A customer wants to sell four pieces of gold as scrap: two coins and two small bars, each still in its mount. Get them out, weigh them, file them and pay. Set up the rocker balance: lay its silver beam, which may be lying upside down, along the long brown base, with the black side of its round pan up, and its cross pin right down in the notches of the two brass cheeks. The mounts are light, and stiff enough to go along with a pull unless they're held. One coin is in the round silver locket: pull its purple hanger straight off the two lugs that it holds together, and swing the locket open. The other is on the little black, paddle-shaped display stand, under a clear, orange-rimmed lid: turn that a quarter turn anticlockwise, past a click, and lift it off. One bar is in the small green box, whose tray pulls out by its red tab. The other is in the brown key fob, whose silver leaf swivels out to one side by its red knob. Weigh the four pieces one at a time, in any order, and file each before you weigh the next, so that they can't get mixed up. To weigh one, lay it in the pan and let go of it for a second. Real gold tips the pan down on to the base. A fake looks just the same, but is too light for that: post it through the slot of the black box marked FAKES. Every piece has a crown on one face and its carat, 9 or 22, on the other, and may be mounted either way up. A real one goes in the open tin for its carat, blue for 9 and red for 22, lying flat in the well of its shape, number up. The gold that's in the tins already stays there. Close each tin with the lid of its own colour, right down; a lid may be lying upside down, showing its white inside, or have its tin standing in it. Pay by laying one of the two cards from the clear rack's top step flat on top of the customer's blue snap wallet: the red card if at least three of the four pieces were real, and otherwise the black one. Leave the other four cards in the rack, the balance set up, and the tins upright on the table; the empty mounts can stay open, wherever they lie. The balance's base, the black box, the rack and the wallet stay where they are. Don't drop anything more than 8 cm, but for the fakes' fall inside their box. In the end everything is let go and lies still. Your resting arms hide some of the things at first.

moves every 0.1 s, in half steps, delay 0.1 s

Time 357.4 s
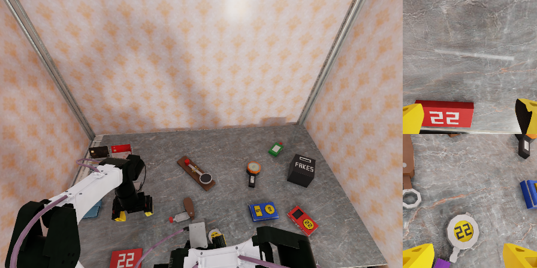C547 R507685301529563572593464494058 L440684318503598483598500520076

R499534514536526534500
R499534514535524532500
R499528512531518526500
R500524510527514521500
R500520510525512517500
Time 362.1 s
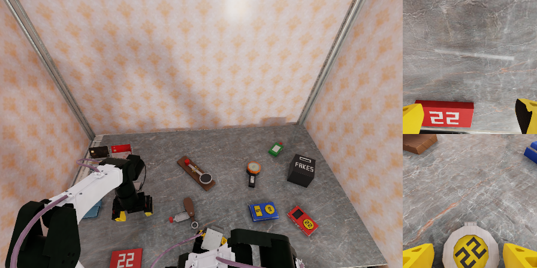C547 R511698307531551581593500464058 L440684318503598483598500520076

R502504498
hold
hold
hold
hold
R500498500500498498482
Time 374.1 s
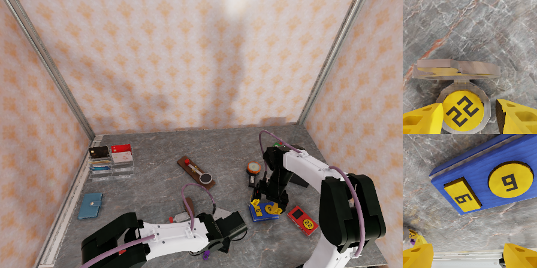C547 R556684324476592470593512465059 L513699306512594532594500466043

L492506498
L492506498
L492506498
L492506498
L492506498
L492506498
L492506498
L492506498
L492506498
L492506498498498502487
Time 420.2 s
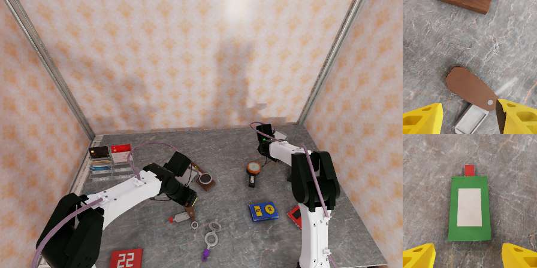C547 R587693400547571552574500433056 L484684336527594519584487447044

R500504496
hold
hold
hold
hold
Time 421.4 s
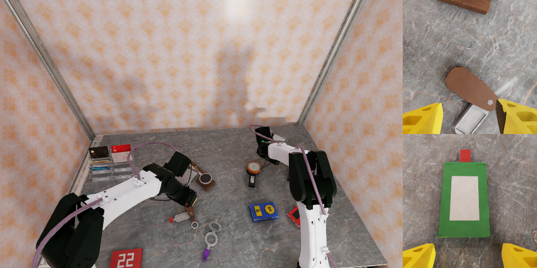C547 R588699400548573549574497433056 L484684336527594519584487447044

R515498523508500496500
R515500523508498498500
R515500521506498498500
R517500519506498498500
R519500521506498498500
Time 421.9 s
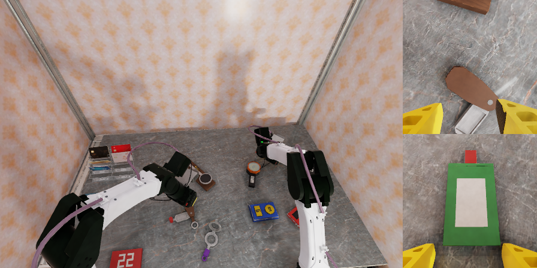C547 R588700402548572550574497433056 L484684336527594519584487447044

R519498519506500498500
R519494515506500498500
R517494513
R518494511
R518494511
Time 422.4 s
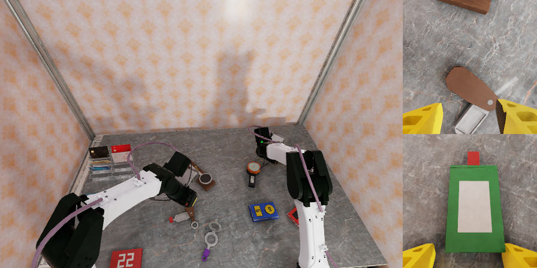C547 R588701403548572550574497433056 L484684336527594519584487447044

R518494511
R516494509
R508496506
hold
hold
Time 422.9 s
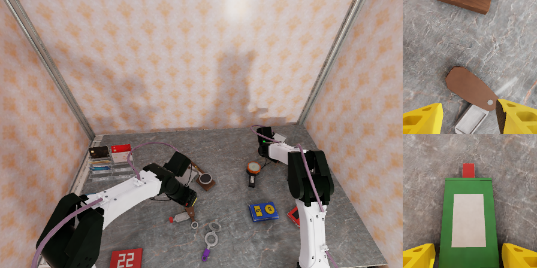C547 R591700404549570552574498433056 L484684336527594519584487447044

R496502500
R496502498
R496502498
R496502498
R496502498
R496502498
R498502498
R498504498
R498504498500500502478
R498502498500500502478
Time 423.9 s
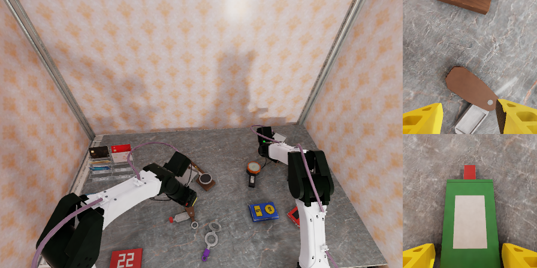C547 R591700404549570552574498433046 L484684336527594519584487447044

R498502498500500502488
R498502498500500502491
R498502498498498500491
R498502498498498500491
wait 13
R500496498
R500490498
R500480498
R498472498
R498464498
R498456498
R510428496500500500490
R522400497502502500490
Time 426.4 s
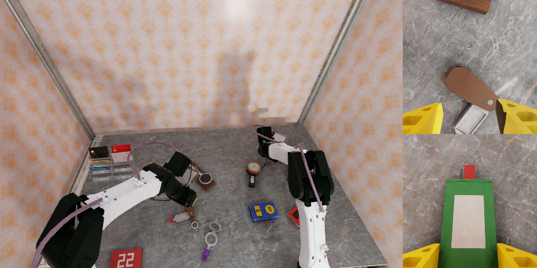C547 R590700404549570552575497433044 L484684336527594519584487447044

R524398499
R542380502510504496490
R556360507518506495490
R549362514522506493490
R553352515524508493490
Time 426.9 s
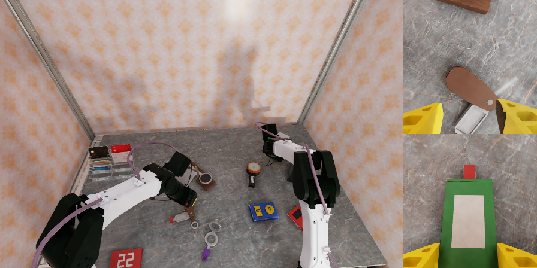C547 R595693400547574547575494435044 L484684336527594519584487447044

R539374514522506493490
R546368508522506493490
R554354507524506491490
R548362508524506491490
R554352505525506489490
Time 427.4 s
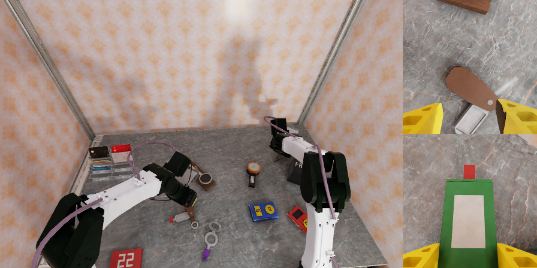C547 R601684399548573549575494434044 L484684336527594519584487447044

R542370506522504491490
R542360500522502491490
R546344498523500489490
R538354500524500491490
R542344498527500489490
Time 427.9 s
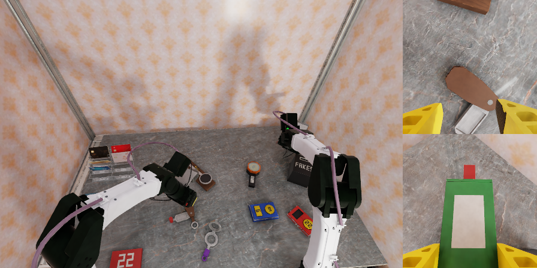C547 R607675397549571550576493436044 L484684336527594519584487447044

R534362502524500491490
R522352497523490489490
R510338496523480487490
R506348498523484487490
R506354500525486487490
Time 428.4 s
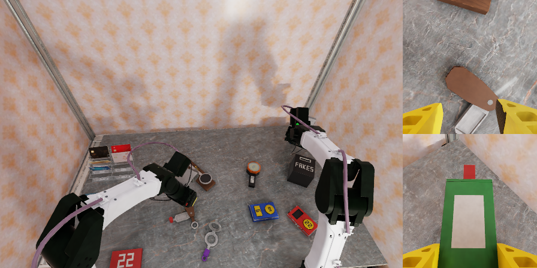C547 R608663395546569556582492443044 L484684336527594519584487447044

R486368505521476489490
R466376508519464489490
R441380513519456489490
R423384518520454491490
R431396519520462491490
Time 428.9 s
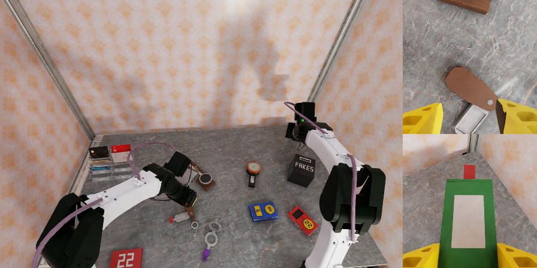C547 R603656396535569564592489462044 L484684336527594519584487447044

R419410520518462493490 L487486485498490500482
R415418520518462495490 L473470473494482500482
R423416518520466495490 L468462466494480500491
R417420518520464495490 L452452454490472502500
R413420516522464497490 L439454445486466503500
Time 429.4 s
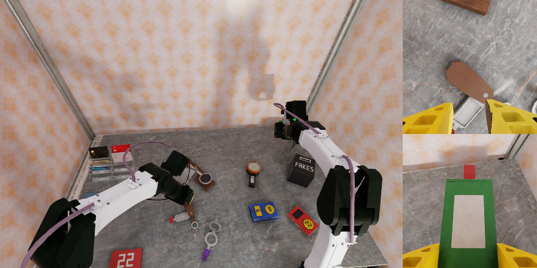C547 R589655398521570568598487484044 L483679334528594521586485452027

R415422516522466497490 L435462443482464503500
R411428516522464499490 L435468445480462505500
R407432516522464499490 L436474449480462505500
R407436516522464499490 L436478451480462505500
R403442513522464501490 L440478459482462505500
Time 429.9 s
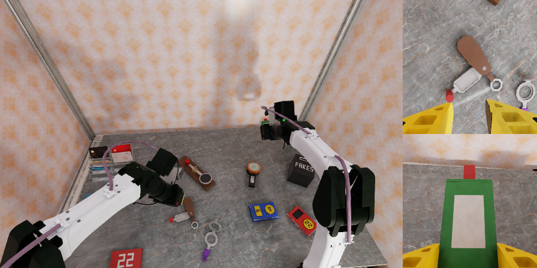C547 R571656398503571570599486509044 L474668326526595520594480473027

R401450513522464501490 L442480463482462505500
R401456515520466503490 L445482467482462505500
R425456516520474503490 L457486474486470505500
R425462516520476503490 L461482480488470503500
R421470518520474505490 L463480486490470502500
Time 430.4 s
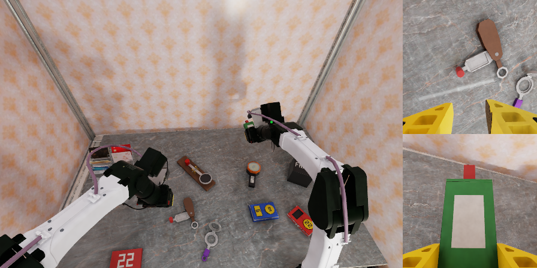C547 R555657397489571569595487529044 L467666322522596516598479494027

R407480516518472505490 L458476490490466502500
R419484516516476505490 L466476492494472502500
R419490512514476505490 L470476493492472502500
R419494510514476505490 L470478493492470502500
R410496508514472507490 L464480494490466502500
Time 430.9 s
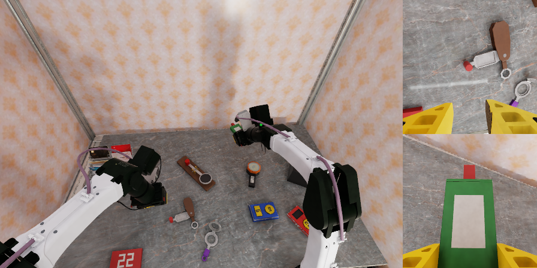C547 R541660395477571566589487544044 L462664322520597514597478513027

R421490510514478507490 L470484495492474502500
R418492506514476507490 L470486495492472502500
R418492502514476507490 L472486497490472502500
R408496500514474509490 L468486498488466501500
R422492502512478509490 L474488499490474502500
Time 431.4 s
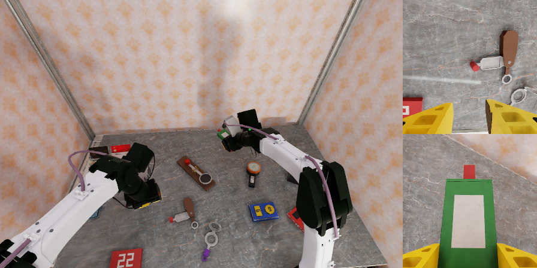C547 R527665392467572561581488558044 L457662323518597514593479531027

R420494498512478509490 L476496499488472501500
R418496496512478509490 L476502499486472501500
R408498492512474509490 L472504503484466501500
R420494494512478509490 L478504501484474501500
R420498490512478509490 L478508503484472501500
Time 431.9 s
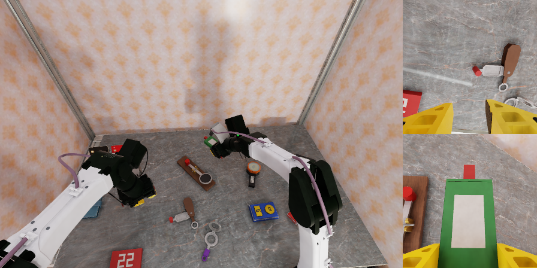C547 R513671387458574553571491570044 L453660324516598513586479547027

R420498488512478511490 L478508503484472501500
R411502484510476510490 L476510507482468501500
R422498490510480510490 L480508503484474501500
R423500486510478510490 L482510505484472499500
R421498484509478512490 L482512505482470499500
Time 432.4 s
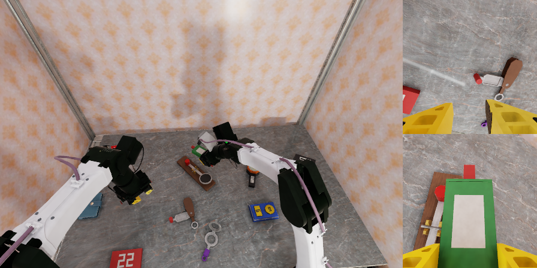C547 R502677381451575545561493579044 L449661327515598511577482561027

R413500478509476512490 L479514511482468499500
R423498482510480510490 L486512505482474499500
R423502474508478510490 L486516507482474497500
R423504472508478510490 L485518511482470497500
R420510466505476512490 L483522519480466497500
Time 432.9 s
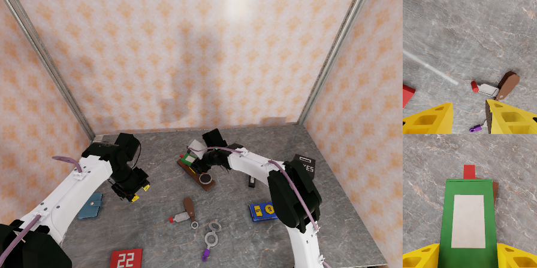C547 R491681374445575537551495586044 L446663331514599508565485574027

R429504473505480512490 L489520514482474497500
R429506469505480512490 L491524518484474497500
R428506466505478512490 L491528522482470497500
R420510462505476512490 L490534532482466497500
R431504471505480512490 L493528524484472497500
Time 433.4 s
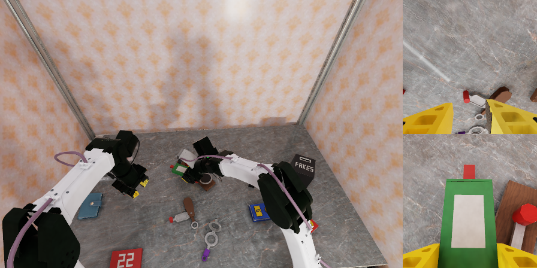C547 R481688365440575527539498592044 L444668337514599504551490586027

R432506467505480512490 L494534532486472495500
R432504465505480512490 L496540546486468495500
R430508461503478512490 L495546556486466495500
R426518450501476512490 L497560560484462495500
R428518451501478512490 L499562554486464495500
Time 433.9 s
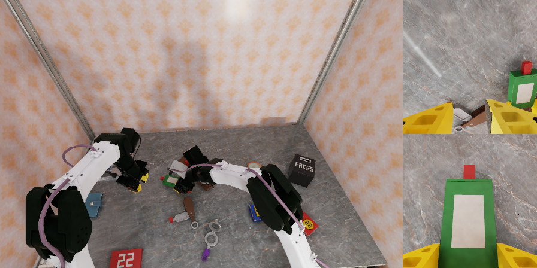C547 R472694357437576518528500596044 L443674344514599499536495593027

R432512459503480514490 L502558550488466495500
R447498475505486514490 L500542534490474498500
R460498492505492514490 L503538522494484498500
R472500503505496512490 L501538514494490498500
R476504505506496510490 L501542512494492498500
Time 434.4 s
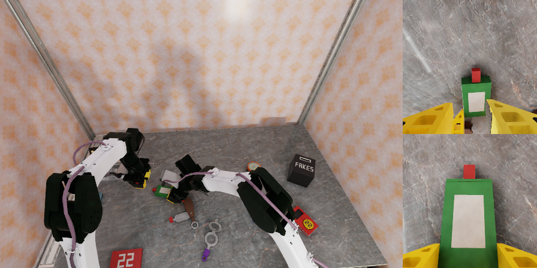C547 R465699350434575511520502598044 L443682352515599499521498598027

R478508501504498508490 L502546508492494498500
R482510499504498506490 L502544504492496498500
R484508499502498506490 L500540500492496498500
R486508497 L500540494492496498500
R486508497 L500544490490498498500
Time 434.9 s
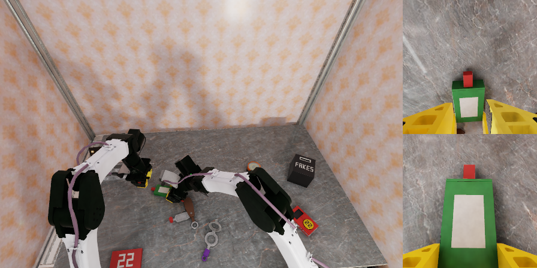C547 R464699350433573512519501598044 L443686355516599500519497598027

R488506495 L501548486490498498500
R488506495 L501546484488498499500
R488506495 L499540482488498499500
R490506496 L501534484488498499500
R492506496 L499532482488498499500
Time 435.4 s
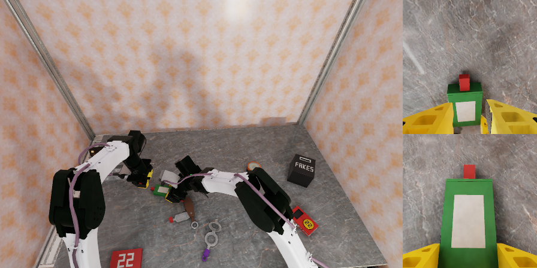C547 R463700351432572513518500598044 L443688356516599501519496598027

R494504494 L499532480488498499500
R498504494 L499532480486498499500
R500504494 L499528482488498499500
R500504496 L501516488492500500500
R502504496 L500504490
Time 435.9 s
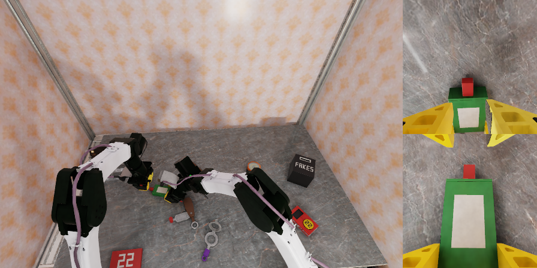C547 R462700350431571513518500598044 L443692354516599497519500598027

R502504496 L500498496
R502504496 L500498496
R502504496 L498498496
R502504496 L498498496
R502504496 L498498496
R502504498 L498498496
R502504498 L498498496
R502504498
R502502498
R502502498
R502502498
R502504498
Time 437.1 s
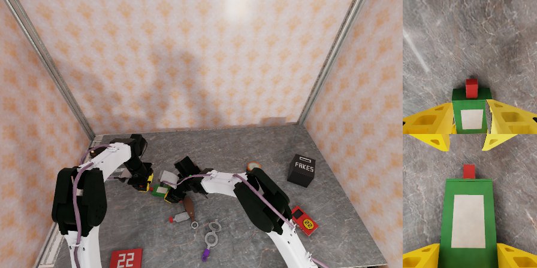C547 R462700350431571513518500598044 L443692353516599496519501598027

R502502498
hold
R502502498 L502510502500500498500
L506522504498502496500
L506522504
L506528506
L506530508
L506530510
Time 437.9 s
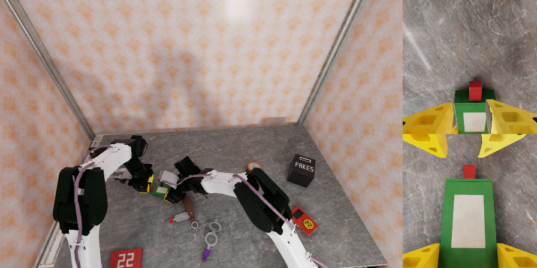C547 R462700350431571513518500598044 L443694352517598493518504598027

L507532514
L507530516506502498500
L509528516506502498500
L509526516506502498500
L509526516506502498500
